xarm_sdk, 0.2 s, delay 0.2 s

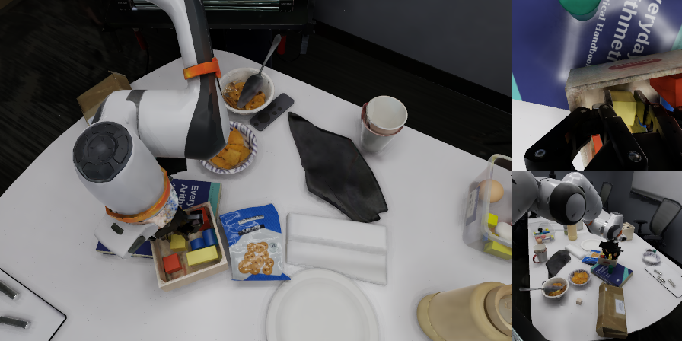R 740 -1 72, 0 3 -100, -18 98 3, 30. Camera 922 167 732, -45 -2 -89, -2 100 -1
arm.set_servo_cartesian([740.5, -1.5, 71.7, 178.5, 0.3, -169.4])
arm.set_gripper_position(290)

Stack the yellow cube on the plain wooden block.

arm.set_servo_cartesian([738.4, -1.9, 107.2, 178.5, -0.1, -169.4])
arm.set_gripper_position(0)
